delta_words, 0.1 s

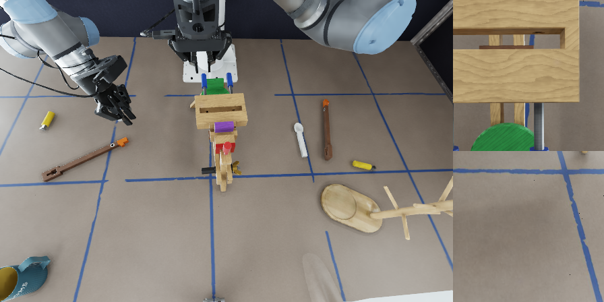R -286 526 346, 36 89 -28, -13 -25 -96, 27. L -43 349 391, 0 99 10, -99 1 -11, 28. Camera 703, 4 91 41, 100 -5 0

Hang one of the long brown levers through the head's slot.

R left 56 down 23 near 20 tipnear 1 ccw 13 tipleft 17 open 1 L tipaway 0 close 1
